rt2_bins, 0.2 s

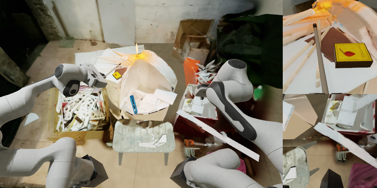R 339 -403 416, -1 0 -100, -9 -100 0, 78. L 515 237 390, 45 -58 -68, -78 -62 1, 5. Camera -103 -10 1154, 53 0 -85, 1 -100 1

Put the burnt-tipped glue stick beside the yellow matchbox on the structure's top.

0 128 128 128 128 128 128 0 128 128 128 128 128 129 255
